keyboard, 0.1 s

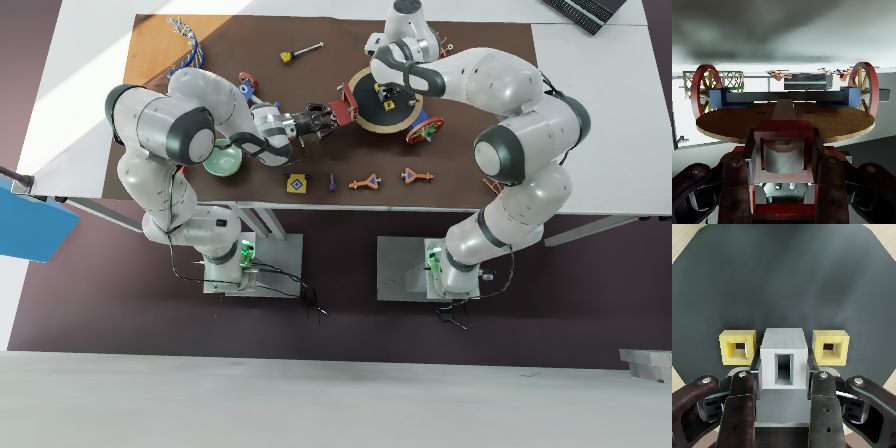R 171 1021 732, 0 100 -1, -38 0 92, 33. L 6 1068 665, 90 23 36, -37 -1 93, 41. Camera 1142, 0 97 25, 100 0 0

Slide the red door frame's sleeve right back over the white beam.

R> x33 L> d3 w1 x40
